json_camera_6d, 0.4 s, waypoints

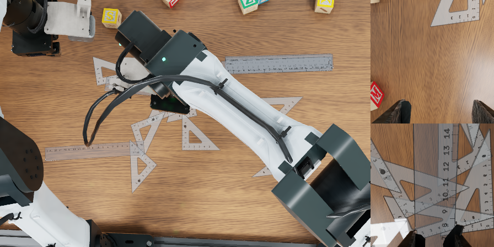R -27 -63 801, -8 8 99, 15 -98 9, 27. L -236 -149 781, 12 17 98, 5 98 -17, 47. Camera 851, -11 -13 -99
{"right": {"position": [-0.027, -0.063, 0.801], "rotation": [-0.985, -0.157, -0.070, 0.150, -0.984, 0.095], "gripper": 0.027}, "left": {"position": [-0.236, -0.149, 0.781], "rotation": [0.992, -0.067, -0.108, 0.048, 0.984, -0.172], "gripper": 0.047}}

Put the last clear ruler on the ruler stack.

{"right": {"position": [0.124, -0.107, 0.770], "rotation": [-0.990, -0.044, -0.132, 0.030, -0.994, 0.104], "gripper": 0.024}, "left": {"position": [-0.212, -0.023, 0.776], "rotation": [0.992, -0.067, -0.109, 0.051, 0.988, -0.147], "gripper": 0.047}}
